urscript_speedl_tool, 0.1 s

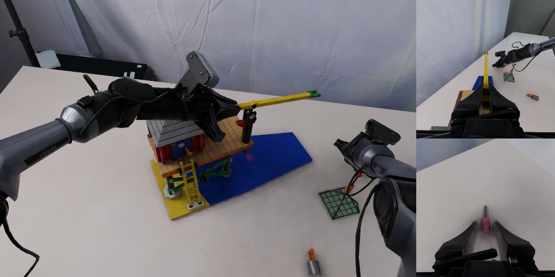R 421 714 466, 47 80 37, 67 -5 -74, 36. L 47 469 440, 83 43 34, 38 0 -93, 9. Camera 734, 0 79 61, 100 0 0

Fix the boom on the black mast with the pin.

speedl(in_tool([0.000, 0.000, 0.000, 0.00, 0.00, 0.00]), a=5) # right
rq_move(161) # right
speedl(in_tool([0.000, 0.000, 0.000, 0.00, 0.00, 0.00]), a=5) # left
rq_move(255) # left
